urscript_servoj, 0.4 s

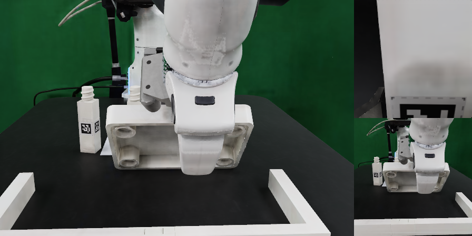R joints 1 39 0 -101 2 99 -42, 506 18 103, -65 3 -76, -75 6 65, 31. Camera 1014 -67 261, -95 12 -28, 12 99 1
servoj([0.0177, 0.6732, 0.0004, -1.7568, 0.0411, 1.7262, -0.7305])
rq_move(155)

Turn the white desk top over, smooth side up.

servoj([0.0101, 0.7915, 0.0045, -1.5983, 0.0464, 1.6687, -0.7404])
rq_move(111)
